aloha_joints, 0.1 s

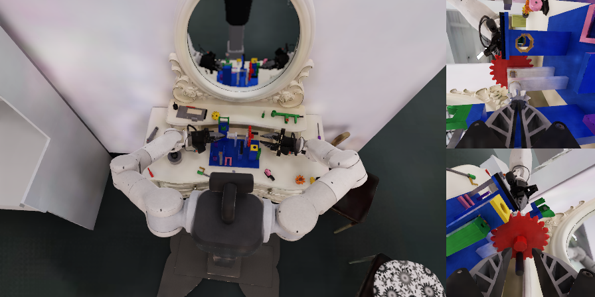R joints -1 -40 -54 -70 -15 -59 -49, 458 -158 121, 24 96 -13, 49 0 87, 29. L joints 31 -41 2 -74 45 -40 33, 471 45 114, 22 -96 -15, -3 15 -99, 0. Camera -199 12 1242, 47 2 -88, 6 -100 1
[0.540, -0.713, 0.031, -1.287, 0.777, -0.692, 0.581, 0.00, -0.010, -0.699, -0.938, -1.221, -0.254, -1.032, -0.851, 0.35]

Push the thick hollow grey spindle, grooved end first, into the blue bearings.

[0.521, -0.712, 0.054, -1.281, 0.790, -0.692, 0.581, 0.00, -0.010, -0.699, -0.938, -1.221, -0.254, -1.032, -0.851, 0.34]
